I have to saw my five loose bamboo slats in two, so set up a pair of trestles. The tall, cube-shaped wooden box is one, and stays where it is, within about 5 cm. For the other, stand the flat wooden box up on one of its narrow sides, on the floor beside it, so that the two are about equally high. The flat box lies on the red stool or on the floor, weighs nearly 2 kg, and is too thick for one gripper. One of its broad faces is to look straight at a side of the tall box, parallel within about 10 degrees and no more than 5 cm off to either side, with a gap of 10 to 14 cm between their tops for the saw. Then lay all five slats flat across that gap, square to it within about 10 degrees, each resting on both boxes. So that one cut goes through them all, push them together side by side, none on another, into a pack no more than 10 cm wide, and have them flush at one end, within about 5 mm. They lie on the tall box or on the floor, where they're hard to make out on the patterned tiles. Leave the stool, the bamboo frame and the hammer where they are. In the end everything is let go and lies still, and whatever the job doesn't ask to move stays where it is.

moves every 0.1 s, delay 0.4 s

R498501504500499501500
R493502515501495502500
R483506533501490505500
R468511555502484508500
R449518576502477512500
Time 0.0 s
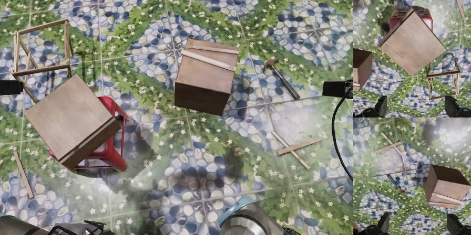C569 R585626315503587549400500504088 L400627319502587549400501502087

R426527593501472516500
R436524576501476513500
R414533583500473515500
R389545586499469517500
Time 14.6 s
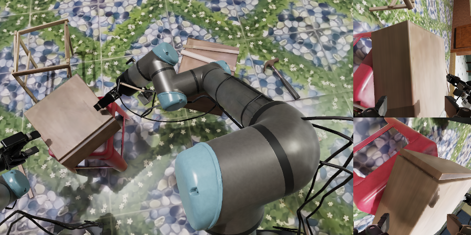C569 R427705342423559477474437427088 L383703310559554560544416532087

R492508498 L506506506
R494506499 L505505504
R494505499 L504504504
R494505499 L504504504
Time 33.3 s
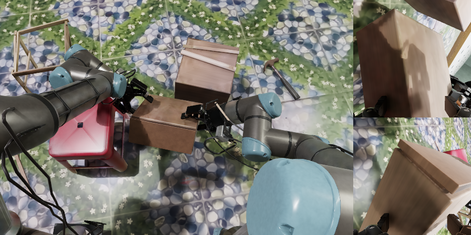C569 R504720330427568508435428524088 L468719342575546452563430532088

R511512503487500503500 L514514502486499503500
R512513503486500504500 L515515502485499503500
R510511503488500504500 L513513502487499502500
R511512503487500504500 L513514502487500502500
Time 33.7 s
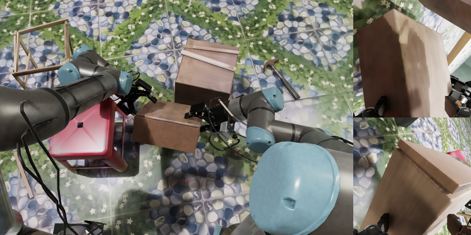C569 R507723330426567500437429532088 L471723342574542447565436540088

R511513503487500504500 L513515502487500502500
R511514504486500504500 L514516502486500503500
R510513503488500503500 L513515502487500502500
R510513503487500503500 L513515501486500503500
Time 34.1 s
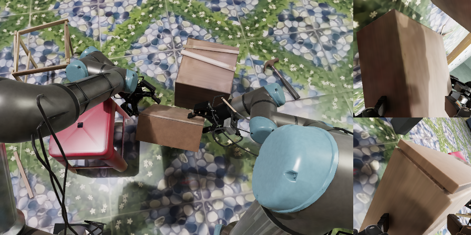C569 R510727330424564493438432540088 L474727342573538443567443547088

R510514503487501503500 L513516501486499503500
R511515503487501503500 L513517501486499503500
R510515503487501503500 L513517501487499503500
R511515503487500504500 L513517501487499502500
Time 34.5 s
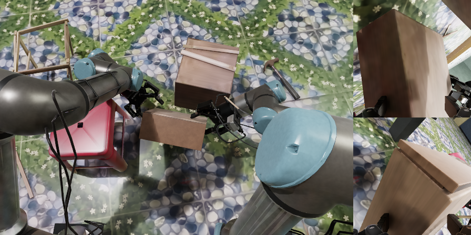C569 R512731330422561485440435547088 L476731342572533439568450553088

R511516503487500504500 L513518501487500502500
R511517503487500504500 L513519501486500502500
R511517503487500503500 L513519501486500503500
R511518503488501503500 L513520501487500503500
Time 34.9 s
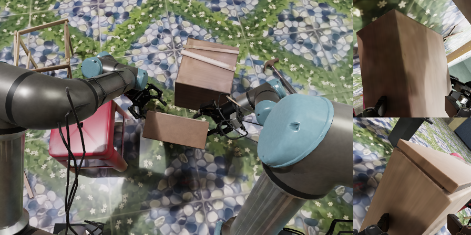C569 R515735330421557479442440554088 L479735342571528436569458559088

R510518503488501503500 L512519501487500503500
R510517503489501503500 L512519501488499502500
R509516502489500503500 L511518501489499502500
R508515502490500503500 L510516501490499502500
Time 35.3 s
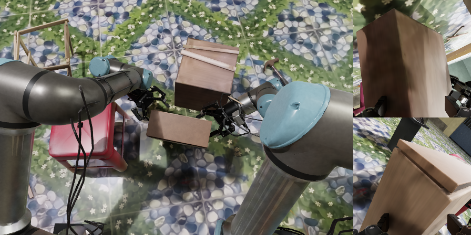C569 R518739331419552472443445561088 L481740342571522433570466563088

R507512502492500502500 L509514501492500502500
R506511502493500502500 L508512501493500501500
R506510502495501502500 L508511501494500501500
R505509502496501501500 L507510500495500501500
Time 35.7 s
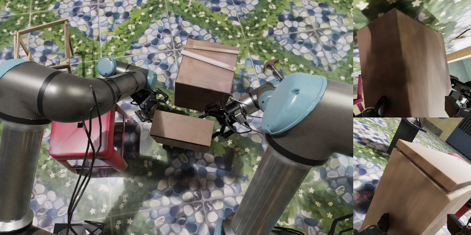C569 R520744331418548468444450566088 L483745342570517431571475566088

R505509502496501501500 L507510500496500501500
R505508502497501501500 L506509500496500501500
R504507502497500501500 L506508500497499500500
R504506502497500501500 L506507501497499500500
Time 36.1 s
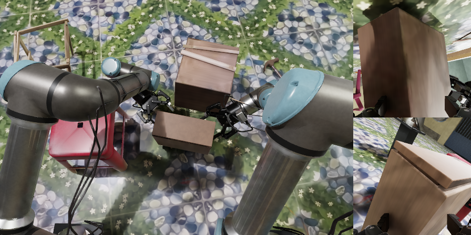C569 R521747331418544465445453569088 L485749342570513430571480567088

R504506502 L505506501
R503505502 L505505501498500500500
R503505502498501501500 L505505501
R500500500500500500500 L500500500500500500500
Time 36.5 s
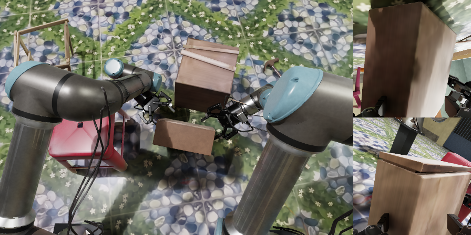C569 R522749331417543463445455571088 L486751342570512429571483568088

R500500500 L500500500
R501498500 L495500501
R502498500 L494500501
R502498500 L494499502
